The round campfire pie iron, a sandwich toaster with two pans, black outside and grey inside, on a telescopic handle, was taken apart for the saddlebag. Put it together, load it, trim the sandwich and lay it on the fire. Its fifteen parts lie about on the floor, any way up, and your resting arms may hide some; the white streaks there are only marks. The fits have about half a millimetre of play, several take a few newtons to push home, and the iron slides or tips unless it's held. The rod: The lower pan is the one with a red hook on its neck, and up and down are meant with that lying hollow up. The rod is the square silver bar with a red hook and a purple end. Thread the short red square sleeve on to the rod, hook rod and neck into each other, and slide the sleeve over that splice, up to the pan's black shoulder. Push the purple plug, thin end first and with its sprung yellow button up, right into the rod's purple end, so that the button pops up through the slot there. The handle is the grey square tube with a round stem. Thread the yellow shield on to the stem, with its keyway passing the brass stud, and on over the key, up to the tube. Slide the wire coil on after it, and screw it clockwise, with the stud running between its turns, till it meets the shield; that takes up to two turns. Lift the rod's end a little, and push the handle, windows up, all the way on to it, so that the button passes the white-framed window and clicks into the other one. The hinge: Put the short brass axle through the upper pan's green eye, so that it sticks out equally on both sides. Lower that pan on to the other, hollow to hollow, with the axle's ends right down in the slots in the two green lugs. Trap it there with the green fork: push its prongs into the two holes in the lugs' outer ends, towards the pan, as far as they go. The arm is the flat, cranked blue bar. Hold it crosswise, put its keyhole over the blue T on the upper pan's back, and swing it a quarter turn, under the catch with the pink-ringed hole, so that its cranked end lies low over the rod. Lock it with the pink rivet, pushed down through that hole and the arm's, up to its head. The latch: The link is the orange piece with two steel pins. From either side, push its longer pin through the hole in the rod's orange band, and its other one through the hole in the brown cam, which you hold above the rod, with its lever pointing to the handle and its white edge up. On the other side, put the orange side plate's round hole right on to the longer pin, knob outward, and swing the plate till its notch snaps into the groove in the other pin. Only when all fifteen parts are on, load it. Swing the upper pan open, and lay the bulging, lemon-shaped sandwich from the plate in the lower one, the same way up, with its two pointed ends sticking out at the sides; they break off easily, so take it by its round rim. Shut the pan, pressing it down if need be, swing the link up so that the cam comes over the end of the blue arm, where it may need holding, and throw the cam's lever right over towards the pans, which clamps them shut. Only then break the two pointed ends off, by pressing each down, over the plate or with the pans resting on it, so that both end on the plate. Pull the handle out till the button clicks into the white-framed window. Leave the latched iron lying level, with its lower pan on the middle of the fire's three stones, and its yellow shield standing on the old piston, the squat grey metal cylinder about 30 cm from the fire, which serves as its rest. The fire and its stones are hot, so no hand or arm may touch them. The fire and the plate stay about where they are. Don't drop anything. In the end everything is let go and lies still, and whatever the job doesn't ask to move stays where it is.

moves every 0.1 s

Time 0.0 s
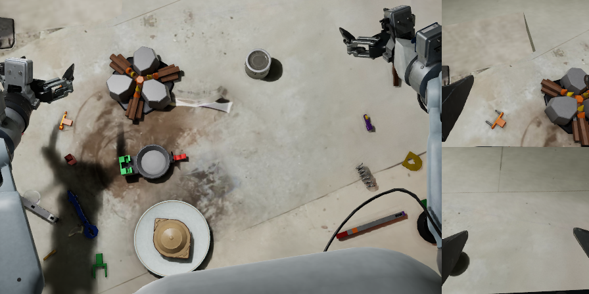C578 R574743372465558574591500542102e596698226 L418744348513557581599497486102e439700202

R502504492500496499500 L500500500500500500469
R504507483499493499500 L500500500500500500469
R508514473498490498500 L500500500500500500478
R509515468499487497500 L500500500500500500494
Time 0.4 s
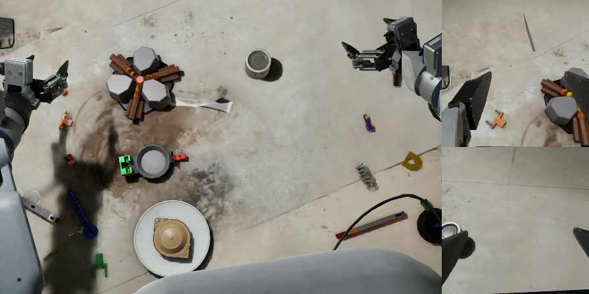C578 R575745365457559569584499554102e603695223 L418744348513557581599497486071e439700201

R509513476499491497500 Le492497498
R509513476498491498500 Le491497497
R507513471498488498500
R510515472498490497500
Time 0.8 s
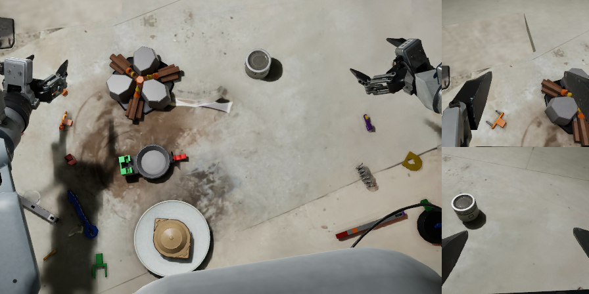C578 R579750354449562560575497566102e612690220 L418744348513557581599497486070e437699201

R509514472499489497460
R509515468499487497460
R509515471498489498460
R507515471497489498464 Le493497498
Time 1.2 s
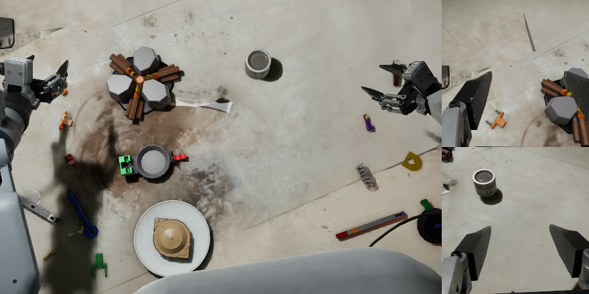C578 R582755343442564550562495578055e618685218 L418744348513557581599496487070e437699201

R508515468498487497476 Le492497498
R508514471498489498487
R508516470498489498500
R508516468499487497500
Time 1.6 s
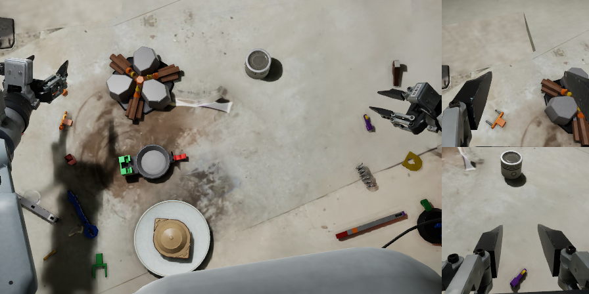C578 R585760331436566539547494588037e623681217 L418744348513557581599497486070e435699200

R509515471498489497500
R509514471498489497500
R509515468498487497500
R508515470498489498500
